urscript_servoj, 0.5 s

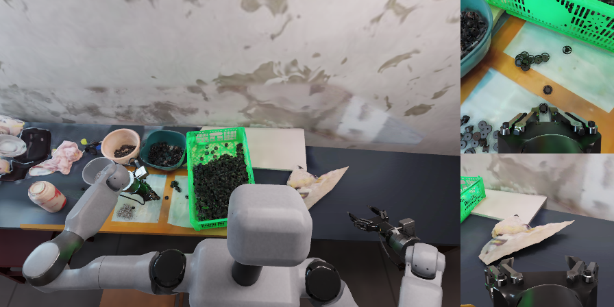R joints -131 53 109 122 50 -34 -52, 298 -452 165, 76 31 -57, 36 -93 -2, 88. L joints 155 -2 -114 -105 -32 37 61, 380 398 28, 17 -29 -94, -84 -54 1, 14. Camera -154 25 1205, 56 3 -83, 5 -100 -1
servoj([-2.2810, 0.9208, 1.8953, 2.1217, 0.8797, -0.5870, -0.9072]) # right
rq_move(0) # right
servoj([2.7035, -0.0379, -1.9962, -1.8297, -0.5578, 0.6422, 1.0594]) # left
rq_move(214) # left

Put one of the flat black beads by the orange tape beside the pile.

rq_move(2) # right
servoj([2.6874, 0.1912, -2.0087, -1.4468, -0.4757, 0.5656, 1.1817]) # left
rq_move(255) # left
